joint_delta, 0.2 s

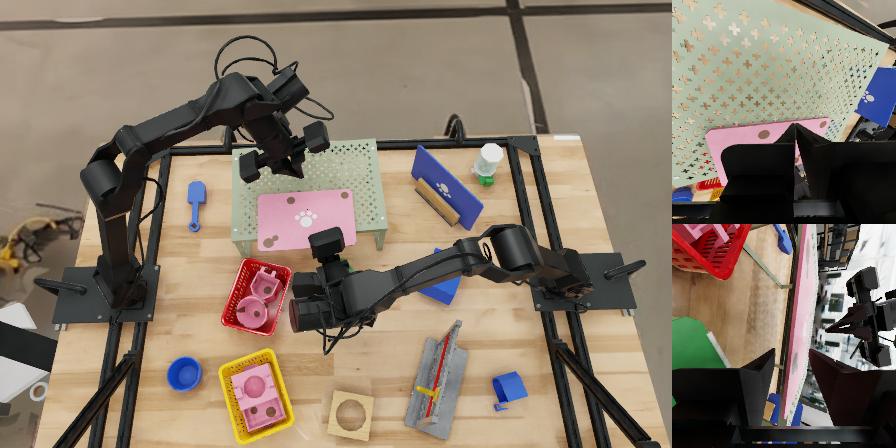R joints 11 132 104 -46 67 -18, 66 39 134, 88 28 -38, 36 11 93, 38. L joints 36 111 103 -67 19 -67, 203 83 179, -13 -38 -92, 21 -91 35, 0. Camera -308 7 1020, 43 0 -90, -2 -100 -2

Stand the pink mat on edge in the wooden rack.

R496497491516500490462
